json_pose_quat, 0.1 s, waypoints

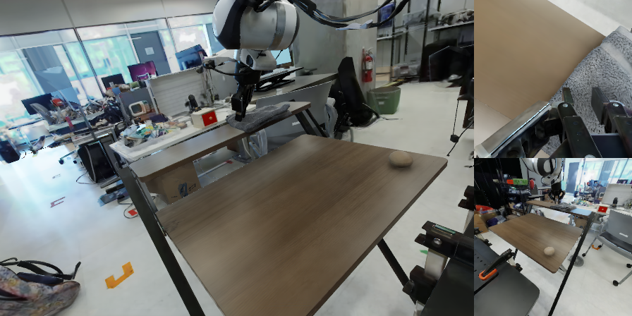R 891 24 167, 41 14 -90, 52 -85 11, 26. Camera 285 416 341, 80 -45 -40, -56 -80 -21
{"arm": {"position": [0.891, 0.024, 0.167], "rotation": [0.008, -0.936, -0.275, -0.220], "gripper": 0.026}}

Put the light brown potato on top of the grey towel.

{"arm": {"position": [0.889, 0.025, 0.166], "rotation": [0.007, -0.936, -0.276, -0.219]}}
